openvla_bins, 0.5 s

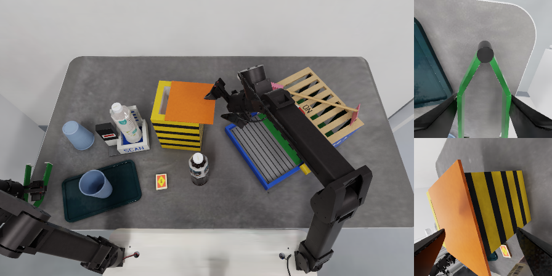R 26 -97 786, -67 0 74, 60 59 54, 89. L -577 184 827, -1 29 96, -99 10 -5, 61. Camera 893, 0 -43 -90

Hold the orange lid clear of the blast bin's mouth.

128 128 128 128 128 128 253 125 110 96 137 127 190 166
